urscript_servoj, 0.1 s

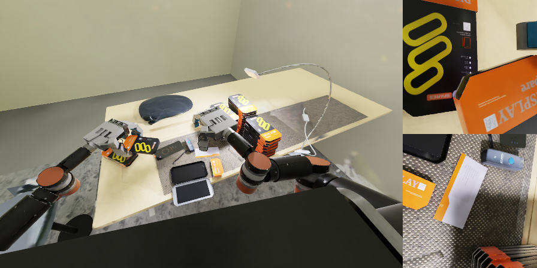R joints 145 -91 5 94 -28 -74 -103, 527 -101 163, 1 2 -100, -96 26 -1, 116, tips -101 -41 148, -147 -179 139, -119 -197 137, -89 -213 135. L joints -114 -56 -52 90 -114 -4 -104, 607 264 96, 7 -4 -100, 99 -7 7, 77, tips -101 49 144, -128 160 144, -95 169 143, -46 147 130. Torso joints 511. Base. Head -11 49. Camera 125 -14 648, 67 -12 -74, -18 -98 0
servoj([2.5253, -1.5904, 0.0925, 1.6478, -0.4891, -1.2980, -1.7914]) # right
rq_move(47) # right
set_thumb([-0.101, -0.041, 0.148]) # right
set_index([-0.147, -0.179, 0.139]) # right
set_middle([-0.119, -0.197, 0.137]) # right
set_ring([-0.089, -0.213, 0.135]) # right
servoj([-1.9839, -0.9764, -0.9062, 1.5679, -1.9928, -0.0693, -1.8120]) # left
rq_move(120) # left
set_thumb([-0.101, 0.049, 0.144]) # left
set_index([-0.128, 0.160, 0.144]) # left
set_middle([-0.095, 0.169, 0.143]) # left
set_ring([-0.046, 0.147, 0.130]) # left
set_torso([0.511])
set_base([0.000, 0.000, 0.0000])
set_head([-0.2004, 0.8481])

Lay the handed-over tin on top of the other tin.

servoj([2.5073, -1.6003, 0.1135, 1.6411, -0.5003, -1.2878, -1.8121]) # right
rq_move(45) # right
set_thumb([-0.100, -0.041, 0.148]) # right
servoj([-1.9262, -0.9769, -1.1674, 1.4285, -2.1136, -0.4475, -1.6352]) # left
rq_move(130) # left
set_middle([-0.095, 0.170, 0.143]) # left
set_base([0.000, 0.000, 0.0035])
